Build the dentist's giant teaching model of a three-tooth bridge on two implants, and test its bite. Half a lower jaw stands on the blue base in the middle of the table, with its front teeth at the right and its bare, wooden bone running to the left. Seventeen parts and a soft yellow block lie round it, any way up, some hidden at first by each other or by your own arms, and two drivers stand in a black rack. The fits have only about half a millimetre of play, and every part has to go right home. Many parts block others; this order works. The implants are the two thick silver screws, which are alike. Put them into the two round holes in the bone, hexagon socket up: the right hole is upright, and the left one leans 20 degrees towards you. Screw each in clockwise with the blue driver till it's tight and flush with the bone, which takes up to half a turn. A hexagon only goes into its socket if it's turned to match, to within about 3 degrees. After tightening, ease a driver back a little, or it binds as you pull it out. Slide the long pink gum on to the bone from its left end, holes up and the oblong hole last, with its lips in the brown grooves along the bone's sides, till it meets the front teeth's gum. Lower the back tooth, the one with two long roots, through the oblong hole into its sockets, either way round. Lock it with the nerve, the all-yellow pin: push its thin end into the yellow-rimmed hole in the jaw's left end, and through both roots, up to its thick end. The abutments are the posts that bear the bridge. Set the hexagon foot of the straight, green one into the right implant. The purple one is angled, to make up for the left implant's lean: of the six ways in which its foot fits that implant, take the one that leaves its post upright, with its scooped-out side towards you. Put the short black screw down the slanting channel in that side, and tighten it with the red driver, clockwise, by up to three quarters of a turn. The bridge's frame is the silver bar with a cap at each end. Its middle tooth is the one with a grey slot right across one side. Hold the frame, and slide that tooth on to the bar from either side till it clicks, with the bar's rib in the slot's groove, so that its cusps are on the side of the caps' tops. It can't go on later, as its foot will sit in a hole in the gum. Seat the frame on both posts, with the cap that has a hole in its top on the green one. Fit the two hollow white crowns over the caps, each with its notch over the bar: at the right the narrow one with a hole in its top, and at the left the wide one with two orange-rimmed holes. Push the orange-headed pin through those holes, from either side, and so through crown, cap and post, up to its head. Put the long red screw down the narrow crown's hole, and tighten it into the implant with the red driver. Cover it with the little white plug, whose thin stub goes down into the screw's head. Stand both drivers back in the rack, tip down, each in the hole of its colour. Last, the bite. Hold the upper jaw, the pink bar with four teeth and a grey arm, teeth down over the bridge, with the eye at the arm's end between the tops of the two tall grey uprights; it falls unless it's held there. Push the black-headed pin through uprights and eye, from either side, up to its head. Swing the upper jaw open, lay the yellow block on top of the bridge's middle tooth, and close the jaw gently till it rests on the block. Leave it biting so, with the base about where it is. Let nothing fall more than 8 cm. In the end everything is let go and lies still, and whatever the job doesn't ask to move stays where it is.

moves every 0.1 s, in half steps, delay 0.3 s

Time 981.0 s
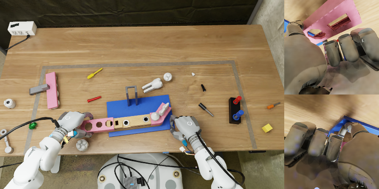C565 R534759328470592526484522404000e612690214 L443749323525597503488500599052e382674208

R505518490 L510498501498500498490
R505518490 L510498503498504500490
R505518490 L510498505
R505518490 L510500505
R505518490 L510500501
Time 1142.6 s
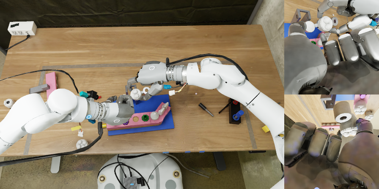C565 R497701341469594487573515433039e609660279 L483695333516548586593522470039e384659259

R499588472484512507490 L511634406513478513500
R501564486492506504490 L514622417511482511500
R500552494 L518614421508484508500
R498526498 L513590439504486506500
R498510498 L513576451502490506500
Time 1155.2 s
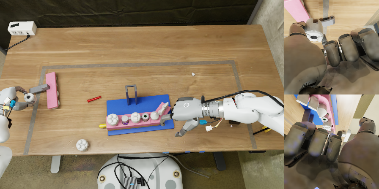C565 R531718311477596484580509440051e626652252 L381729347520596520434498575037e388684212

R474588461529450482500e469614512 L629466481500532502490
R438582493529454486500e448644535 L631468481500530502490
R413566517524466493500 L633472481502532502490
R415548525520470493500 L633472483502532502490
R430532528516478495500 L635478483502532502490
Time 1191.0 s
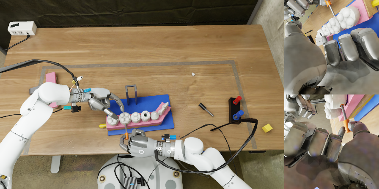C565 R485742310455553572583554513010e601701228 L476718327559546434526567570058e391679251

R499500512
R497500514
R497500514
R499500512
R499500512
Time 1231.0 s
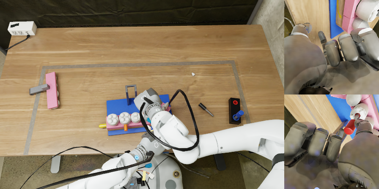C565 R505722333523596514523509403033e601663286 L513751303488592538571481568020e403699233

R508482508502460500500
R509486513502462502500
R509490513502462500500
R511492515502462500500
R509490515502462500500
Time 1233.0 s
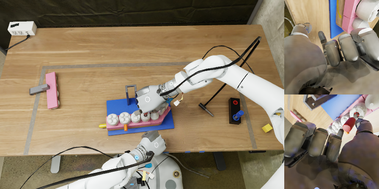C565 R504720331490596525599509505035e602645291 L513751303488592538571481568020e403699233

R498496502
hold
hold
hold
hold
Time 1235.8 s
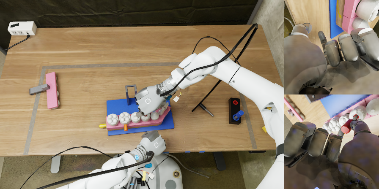C565 R505722332487595528597507523017e597645294 L513751303488592538571481568020e403699233

R502504498500532500490
R502502498500534500490
R502502498500534500490
R502502498500532500490
R502502498500532500490
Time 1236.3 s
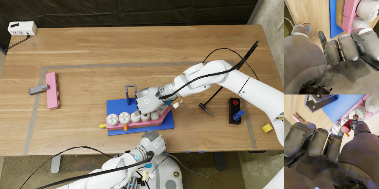C565 R504722332494595531600507499017e605647288 L513751303488592538571481568020e403699233

R502502498500534500490
R500500500500500500490
R500500500500500500490
R500500504500508500490
hold
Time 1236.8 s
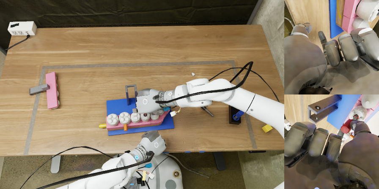C565 R504722332502595532596507473016e612648280 L513751303488592538571481568020e403699233

hold
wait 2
R500500502500490500490
R500500502500478500490
R500500502500486498490
hold
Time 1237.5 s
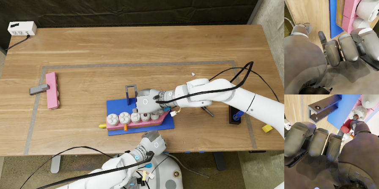C565 R504722332501595532596507474016e612648281 L513751303488592538571481568020e403699233

R500498502
R500496502
R500494500
R502492500
R500492502
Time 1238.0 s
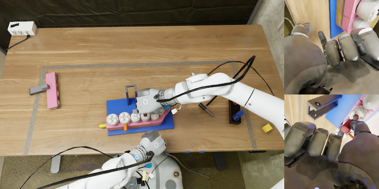C565 R504722332499595532598507482016e610648283 L513751303488592538571481568020e403699233

R500494502
R502496500
hold
hold
hold
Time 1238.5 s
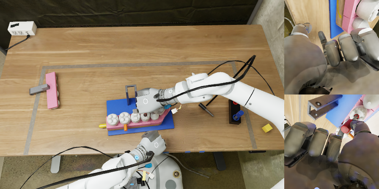C565 R504721332499595532598507482016e610647283 L513751303488592538571481568020e403699233

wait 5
R500498502
R500494502
R500490502
R498486500
R498476500
R498468498
R524464505502510502490
R548466511502520502490
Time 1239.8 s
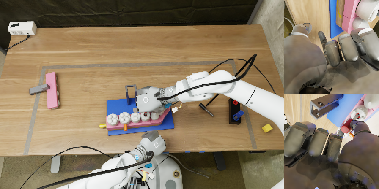C565 R505718332500595532598506481016e611646282 L513751303488592538571481568020e403699233

R577466518500528500490
R591464519500532500490
R613464526502536500490
R625468527502538500490
R635478529502538500490
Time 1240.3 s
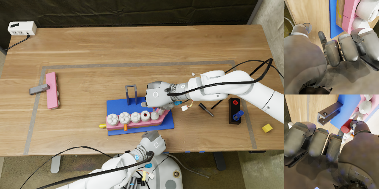C565 R516710334504595531594507467016e617642274 L513751303488592538571481568020e403699233

R632484533494532496490
R581492516502522500490
R581494520510526505490e506572430
R609500514510534505490e505596410
R661520517506546504490e506616392
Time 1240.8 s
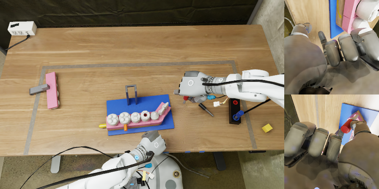C565 R544705340514595527582504443016e626638256 L513751303488592538571481568020e403699233

R708534513504556502490e502638384
R745542517502566502490e499656378
R783554519502576504490e495664374
R817576519500588506490e491664367
R848604515498598506490e489650365
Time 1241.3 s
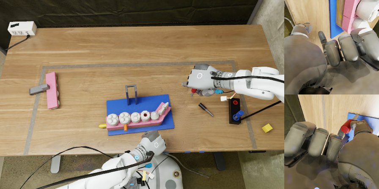C565 R553703348517594530576506436016e626646253 L513751303488592538571481568020e403699233

R846634506496600506490e487632371
R817654495492592506490e486604389
R720650478490566505490e484572425
R587614479494532504490
R510566497500510504490
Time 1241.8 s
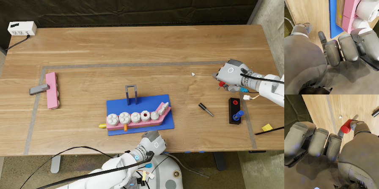C565 R592713357527593525545511411016e624667243 L513751303488592538571481568020e403699233

R500554496
R496534496
R498514498
R498504500
R498504500
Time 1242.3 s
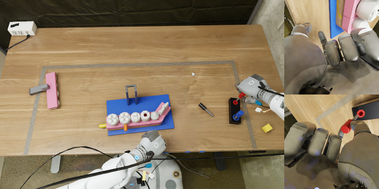C565 R613734355530594516523509403016e621678234 L513751303488592538571481568020e403699233

R498504500
R498504500
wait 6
R500506498498500500490
R500512496
R498510496498498498490
R498504498
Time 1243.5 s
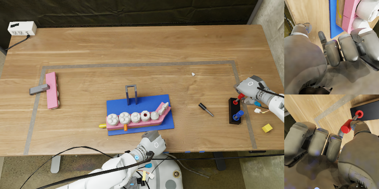C565 R612736355530594515523508403016e620678234 L513751303488592538571481568020e403699233

hold
hold
hold
hold
hold
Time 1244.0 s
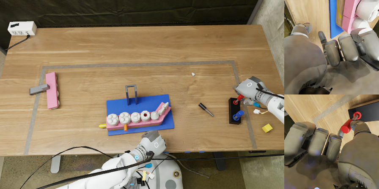C565 R612738354530594514523507403016e620678234 L513751303488592538571481568020e403699233

R500502500
R500506500
R500508500
R500510500
R500510500
R500508498
R500510500
R500516500
R500516498
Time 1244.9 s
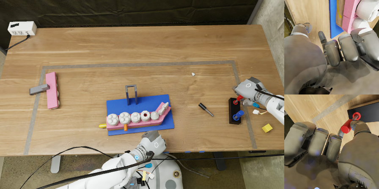C565 R612739354531594514524507403016e620679234 L513751303488592538571481568020e403699233

R500514498
R502514500
R502516500
R500510500
R500506500
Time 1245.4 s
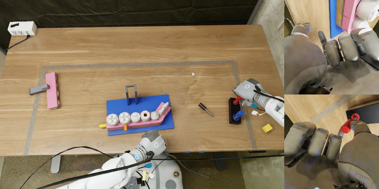C565 R612742354531594515524507403016e620679234 L513751303488592538571481568020e403699233

R500506500
R500506500
R502504500
hold
hold
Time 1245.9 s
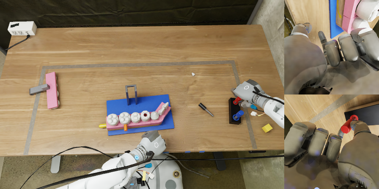C565 R612744354531594514524507403016e619680234 L513751303488592538571481568020e403699233

hold
hold
R500502500500502502525
R500500500500502502525
R500500500500500500517
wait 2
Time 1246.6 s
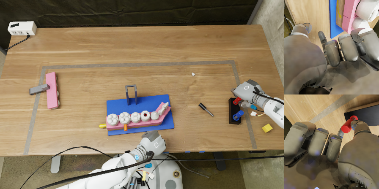C565 R612745354530594514523507403026e619680234 L513751303488592538571481568020e403699233

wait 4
R498496500
R498492498
R496484498
R496478498
R494470496
R492464496
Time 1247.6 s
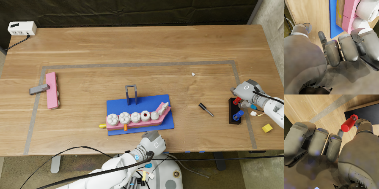C565 R612744354530594514524507403036e619680234 L513751303488592538571481568020e403699233

R488462503502510508500
R483464513503520516500
R473462523507528522500
R464458530509532526500
R450454539512536533500
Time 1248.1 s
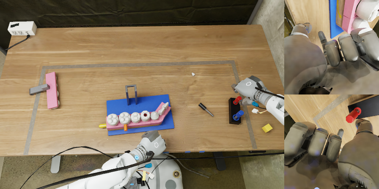C565 R610735355528595513518509402036e619681233 L513751303488592538571481568020e403699233

R441454547512542537500
R431466552512542539500
R423476558514542537500
R421492560512542537500
R415504560512540539500
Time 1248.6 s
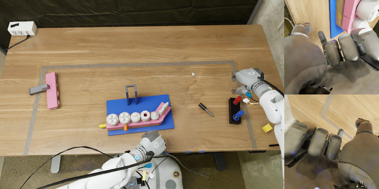C565 R601725364507598516480517403036e610692233 L513751303488592538571481568020e403699233

R417526562512542541500
R416542564514542539500
R421566558512540539500e388536536
R425582554510536537500e388522536
R440584543506530528500
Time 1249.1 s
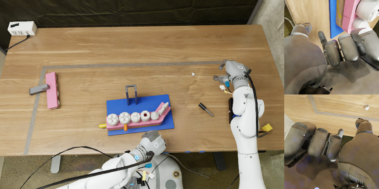C565 R585727379485594530438514423036e588707240 L513751303488592538571481568020e403699233

R450578533505524524500
R469562524501514514500
R481552517498504506500
R491526510
R496508504
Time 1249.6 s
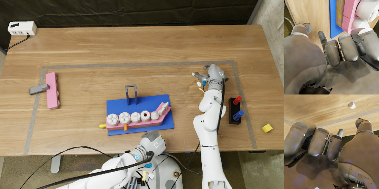C565 R572745391473586543417502444036e564712247 L513751303488592538571481568020e403699233

hold
hold
hold
hold
hold
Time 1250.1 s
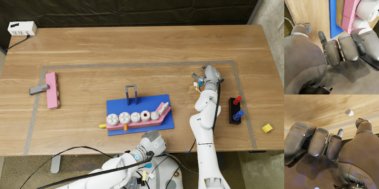C565 R570750393472586543417501444036e562712250 L513751303488592538571481568020e403699233

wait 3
R498518508
R495534514500498502500
R491542514
R495540514
R493532512
R493524510
R498510506
hold
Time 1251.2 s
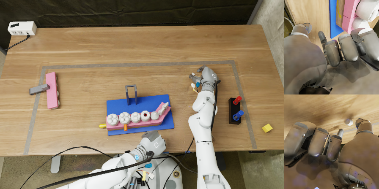C565 R569758396471586543417500444036e561711252 L513751303488592538571481568020e403699233

R500502500500500500463
R500502500500500500463
R500502500500500500494
R500500500500500500494
R500500500500500500494
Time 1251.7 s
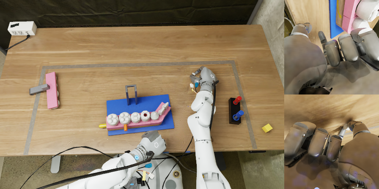C565 R568760397471586543417500444009e560710254 L513751303488592538571481568020e403699233

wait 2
R500496500
R500492500
R500482500
R500474498
R500462498
R500458498
R500472500
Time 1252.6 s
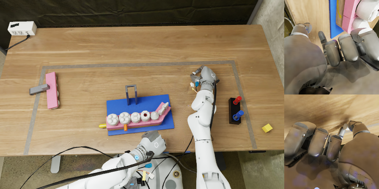C565 R568759397471585543417500444009e560710254 L513751303488592538571481568020e403699233

R500490500
hold
hold
hold
hold
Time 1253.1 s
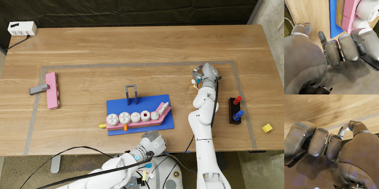C565 R568751397471585543417500444009e561711253 L513751303488592538571481568020e402698233

hold
R494498494505492490494 L499476512500504494500
R491496489509484482494 L497454522503508488500
R487496483511474477494 L487428547507510482500
R485496479514470471494 L485418557505514480500
R483494473516466465494 L478408581507516478500
R478494469516462463494 L477402597509518474500
R476492465516460461494 L470410613511518473500
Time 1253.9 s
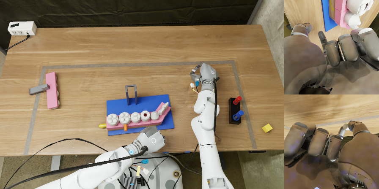C565 R566749395476586545427515433009e566711248 L514742306501593537573474563020e398693237

R476488465518460461494 L468418618509518472500
R472486462518458461494 L467436622507518472500
R472486462518458459494 L469448627510520468500
R470482462518460459494 L474476611508520470500
R466480460518460461494 L479498593503518474500
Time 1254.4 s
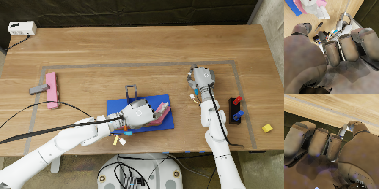C565 R559745388487584553464546419009e582710240 L510721327533587538573452548020e392682249

R464478460518458463494 L488514565501514478500
R466478460518458461494 L493520550501510482500
R466476460520458461494 L499516524500506492500
R462474460520458461494 L499506510
R462476458518460461495
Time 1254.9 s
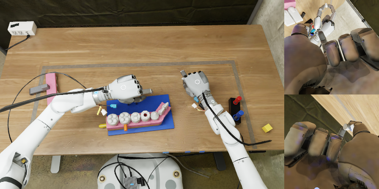C565 R550740378494577564515564424009e597703237 L506717349559573534565432532020e402680266

R460472460520458461495
R460470460520458461495
R462470462520460461495
R460468462520458463495
R458470460520458463495e532444532
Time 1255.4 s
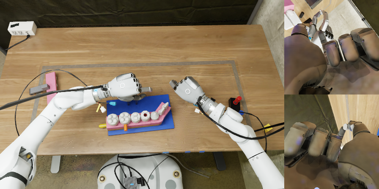C565 R540734367494566575562561450009e609692240 L505718351561572533565430531020e405680270

R460470462520458461495e528444536
R460472462520458461495
R462470466520458461495
R460470464520458463495
R448466455520462467495
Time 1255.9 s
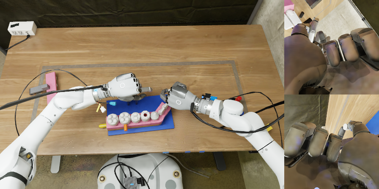C565 R530729356486556581591539488009e617680247 L506718351561572533565430531020e405680270

R437464445518466471495
R424470430509480484495
R418476426504494496495
R432502432
R447524445
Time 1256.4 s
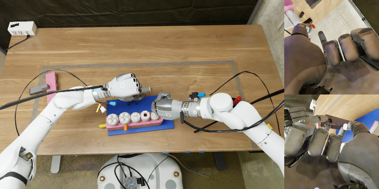C565 R519724345476550583597510522009e618673254 L505718351561572533565430531020e405680270

R476542471
R489544485
R498528496
R498510496
hold
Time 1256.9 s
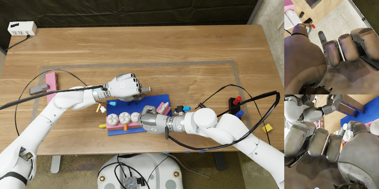C565 R505727332475548584597508524009e616677252 L505718351561572533565430531020e405680270

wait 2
R498502498496500504495
R496504498492500506495
R498508500490500505495
R498506502492500506495
R500510504
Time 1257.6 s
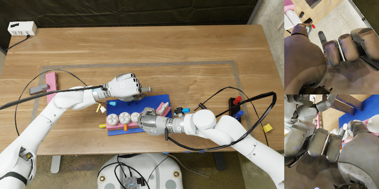C565 R505730331474550583597509524009e616679252 L505718351561572533565430531020e405680270

R500512502
R500510500
R500504498
hold
hold
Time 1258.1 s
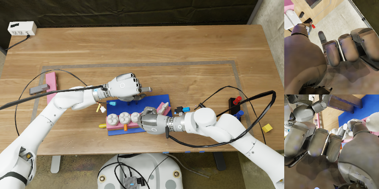C565 R505732332473553580596513524009e615680252 L505718351561572533565430531020e405680270

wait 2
R498502500
R500504502
R500504502
R500504502
R500504500
R500504500
R500506500
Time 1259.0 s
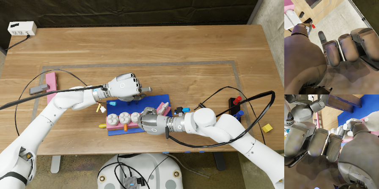C565 R505733332473553580596513524009e615680252 L505718351561572533565430531020e405680270

R500506500
R500506500
R500506500
R500506500
R500506500
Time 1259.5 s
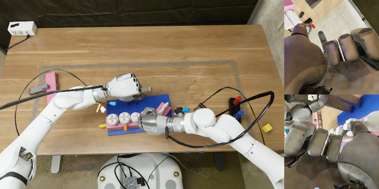C565 R505733332473553580596513524009e615680252 L505718351561572533565430531020e405680270

R500506500
R500506500
R500508498
R500500500
hold
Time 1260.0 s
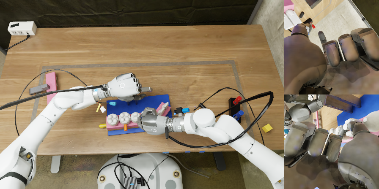C565 R505734332473553580596514524009e615681252 L505718351561572533565430531020e405680270

hold
hold
hold
hold
R502500500
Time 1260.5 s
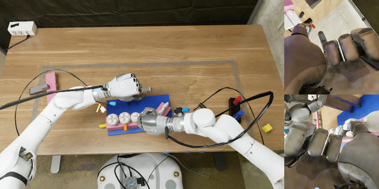C565 R505734332472553580596514524009e615681252 L505718351561572533565430531020e405680270

hold
R502500498
hold
R502502500
hold
R502504500
R502506500
R502506500
R502508500
R500500500
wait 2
